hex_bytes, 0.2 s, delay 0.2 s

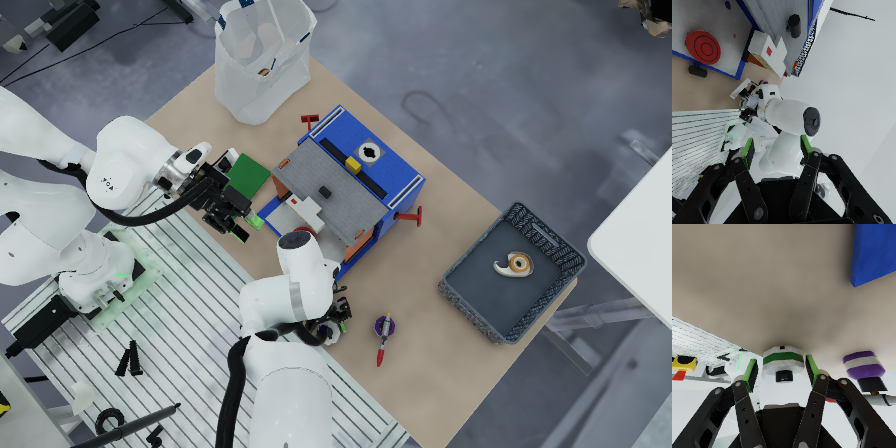R -20 1166 63, 17 86 -47, 93 1 36, 70. L -175 921 260, 76 40 -51, 52 -85 11, 73. Camera 1183, 0 96 29, 100 0 0

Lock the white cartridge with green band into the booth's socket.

7FD7F98057F97F7809CDC80080080080080080015E
